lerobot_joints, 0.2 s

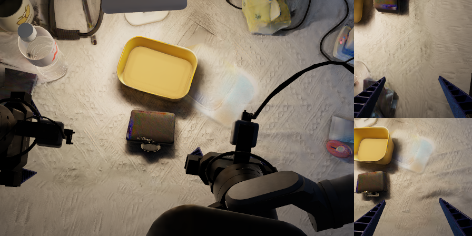R joints -71 -42 90 -138 -26 88 27, 279 -44 111, 51 16 -85, 5 -99 -16, 102. L joints -24 105 -48 -128 -88 -45 -40, 230 315 129, 3 -26 -97, -99 -11 0, 102. Camera 136 25 1120, 19 3 -98, 17 -98 0
{"right_j1.pos": -71.0, "right_j2.pos": -42.3, "right_j3.pos": 90.3, "right_j4.pos": -138.0, "right_j5.pos": -25.5, "right_j6.pos": 87.5, "right_j7.pos": 27.2, "right_grip.pos": 99, "left_j1.pos": -24.4, "left_j2.pos": 105.3, "left_j3.pos": -47.5, "left_j4.pos": -128.2, "left_j5.pos": -87.8, "left_j6.pos": -44.6, "left_j7.pos": -40.2, "left_grip.pos": 99}

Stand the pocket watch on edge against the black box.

{"done": true}
